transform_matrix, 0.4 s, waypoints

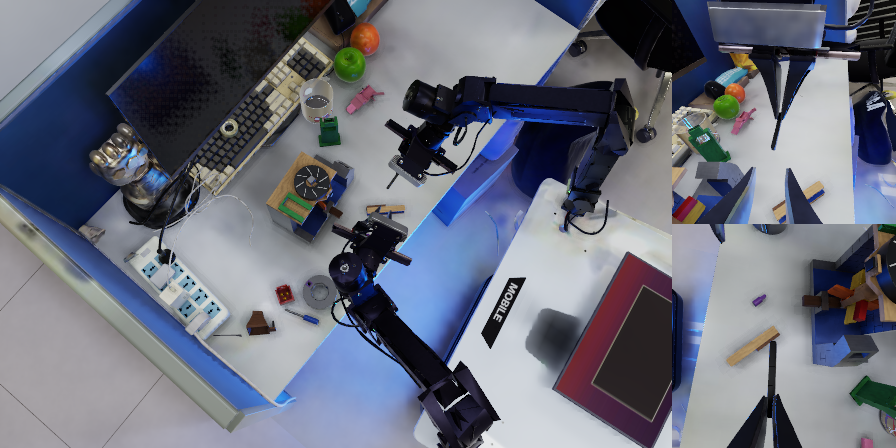R 375 -121 164, 22 51 -83, 97 -4 23, 4. L 360 -8 188, 17 -96 -20, -97 -13 -23, 20. Camera 269 337 1332, 14 -23 -96, -86 -50 0
right matrix: -0.080 0.972 0.222 0.375 0.861 -0.045 0.507 -0.121 0.502 0.232 -0.833 0.164; gripper: 0.004
left matrix: -0.194 -0.965 0.174 0.360 -0.237 -0.126 -0.963 -0.008 0.952 -0.229 -0.204 0.188; gripper: 0.020

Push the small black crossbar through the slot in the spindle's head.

right matrix: -0.161 0.973 0.167 0.367 0.866 0.058 0.496 -0.109 0.473 0.224 -0.852 0.181; gripper: 0.000
left matrix: -0.213 -0.966 0.149 0.359 -0.226 -0.100 -0.969 -0.015 0.951 -0.240 -0.197 0.188; gripper: 0.019
